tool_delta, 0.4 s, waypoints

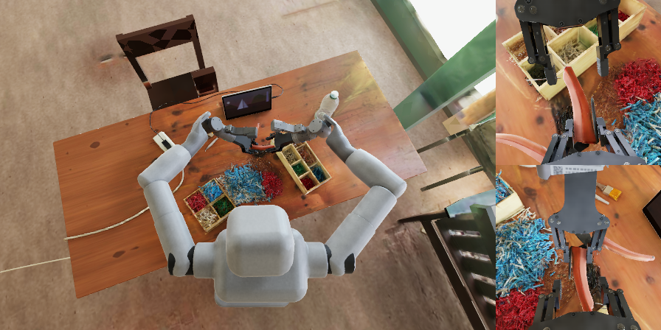R 98 1116 469, -74 67 3, 4 0 100, 48. L 40 1165 472, 73 67 -11, -14 0 -99, 30. Camera 1271, 0 95 31, 100 0 0

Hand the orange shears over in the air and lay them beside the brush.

R500501475500500500501 L500500500500500500470
